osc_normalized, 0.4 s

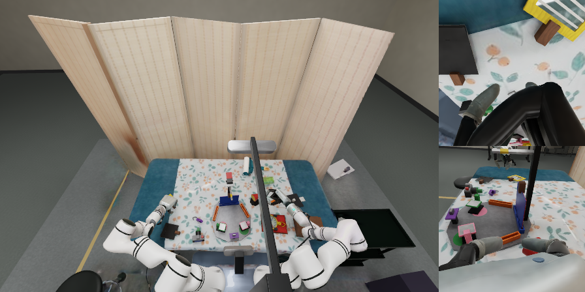R 430 -224 169, 7 92 -39, 100 -5 6, 25, tips 2 95 114, -11 121 143, -15 84 77, -31 79 71, -50 84 67. L 413 380 86, -11 -40 -91, 97 -25 -1, 32, tips 26 94 122, 49 121 140, 39 79 81, 55 75 68, 71 79 61. Camera -112 74 1216, 70 -1 -72, -2 -100 -1

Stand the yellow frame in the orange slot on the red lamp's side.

[-0.157, -0.480, 0.089, -0.005, 0.008, -0.007, 0.40, 0.000, 0.000, 0.000, 0.000, 0.000, 0.000, 0.000, 0.000, 0.000, 0.000, 0.000, 0.000, 0.000, 0.000, 0.000, 0.236, 0.069, -0.155, 0.359, -0.178, -0.403, 0.26, 0.000, 0.000, 0.000, 0.000, 0.000, 0.000, 0.000, 0.000, 0.000, 0.000, 0.000, 0.000, 0.000, 0.000, 0.000]
